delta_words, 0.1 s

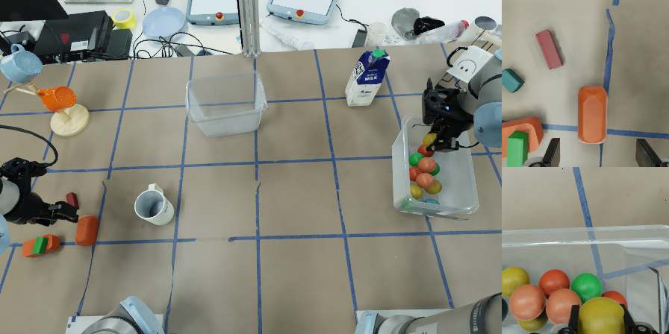R 456 676 370, 0 100 0, 20 0 98, 38. L -525 669 163, 0 100 -1, 99 0 10, 71. Camera 795, -5 91 41, 100 5 0

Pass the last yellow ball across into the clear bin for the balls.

R away 1 tipaway 0 close 31 L tipaway 0 close 1
